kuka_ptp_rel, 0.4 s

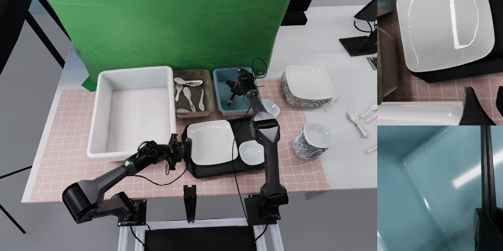R joints 6 139 -129 -3 59 40, 584 -242 79, 41 -1 -91, -49 -84 -22, 12. L joints -51 70 -50 2 42 50, 201 63 181, 35 -40 -85, -90 10 -42, 28. Camera -159 36 1055, 48 -1 -87, -4 -100 -1

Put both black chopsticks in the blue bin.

R: PTP_REL {A1 0.09, A2 4.73, A3 -4.50, A4 -0.08, A5 2.51, A6 -0.03}
R: GRIP(0.0)
L: PTP_REL {A1 -8.16, A2 12.01, A3 -5.04, A4 7.49, A5 1.19, A6 -1.53}
L: GRIP(26.2)
